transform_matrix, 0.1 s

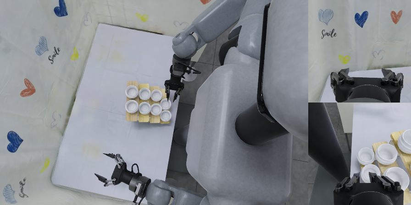R 153 -144 130, -1 56 -83, 100 1 0, 26. L 408 209 214, 94 -15 -30, -16 -99 -2, 89. Camera 198 60 1029, 4 -19 -98, -98 -19 0
right matrix: -0.014 1.000 -0.006 0.153 0.827 0.015 0.561 -0.144 0.561 0.003 -0.828 0.130; gripper: 0.026
left matrix: 0.294 -0.163 0.942 0.408 -0.066 -0.986 -0.150 0.209 0.953 -0.018 -0.301 0.214; gripper: 0.089

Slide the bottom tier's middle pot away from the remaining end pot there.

right matrix: -0.009 1.000 -0.006 0.148 0.826 0.011 0.563 -0.146 0.563 0.000 -0.827 0.124
